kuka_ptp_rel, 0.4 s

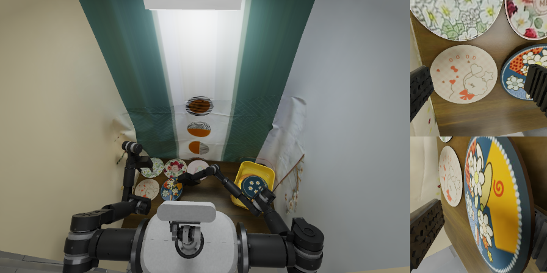R joints 145 -96 -144 -56 78 63 32, 440 157 72, -4 77 -64, 11 -63 -77, 60. L joints -117 -95 100 -108 -11 134 -19, 498 378 151, -1 -15 -99, 0 -99 15, 80. Camera -109 -58 1276, 63 3 -77, 4 -100 -1

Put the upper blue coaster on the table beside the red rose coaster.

R: PTP_REL {A1 -1.29, A2 -0.51, A3 0.80, A4 2.37, A5 -0.68, A6 -0.32, A7 -2.53}
R: GRIP(80.0)
L: GRIP(80.0)
